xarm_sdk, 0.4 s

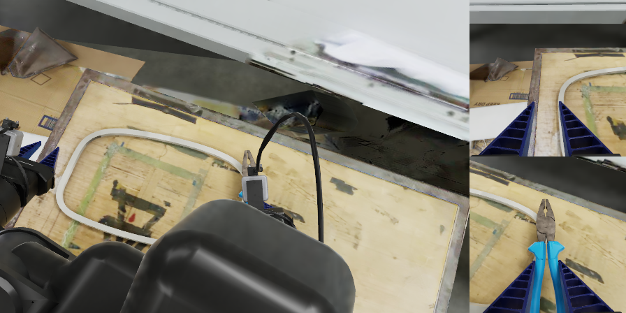R 316 67 51, 57 38 -73, 55 -83 0, 35. L 229 461 83, 84 13 -53, 15 -99 0, 36. Camera 23 -45 1100, 32 17 -93, 46 -89 0
right.set_servo_cartesian([315.9, 66.9, 51.2, -179.7, -43.5, 33.2])
right.set_gripper_position(284)
left.set_servo_cartesian([228.7, 460.5, 82.8, -179.8, -57.9, 8.7])
left.set_gripper_position(295)

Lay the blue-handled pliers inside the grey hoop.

right.set_servo_cartesian([303.1, 141.0, 49.4, -180.2, -43.5, 53.3])
right.set_gripper_position(0)
left.set_servo_cartesian([228.6, 460.5, 82.7, -179.7, -58.0, 8.6])
left.set_gripper_position(300)
